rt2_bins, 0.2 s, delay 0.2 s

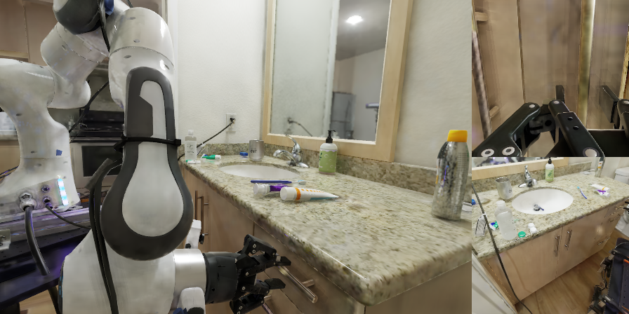R 178 -650 -84, 87 -44 -22, 18 -11 98, 42. Camera -207 -820 192, 80 59 -14, 60 -80 3

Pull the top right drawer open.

0 127 128 128 128 128 128 133
